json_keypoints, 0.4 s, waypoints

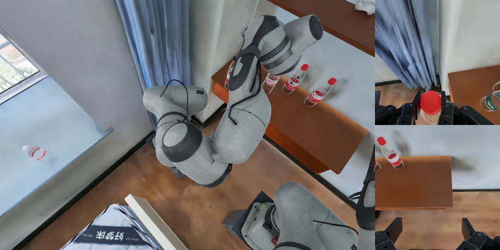R 347 -362 406, 49 1 -87, -1 -100 -1, 88. L 349 263 365, 10 61 -79, 99 -16 0, 31. Camera -265 -29 1004, 30 31 -90, 71 -71 0
{"right": {"points": [287.9, -362.9, 510.5, 347.9, -308.0, 407.0, 346.6, -416.2, 405.5]}, "left": {"points": [337.4, 190.5, 459.9, 374.1, 259.5, 365.4, 323.8, 267.5, 365.4]}}

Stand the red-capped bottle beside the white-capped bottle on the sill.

{"left": {"points": [249.2, 293.0, 513.8, 250.9, 368.1, 419.7, 231.0, 365.9, 419.7]}}
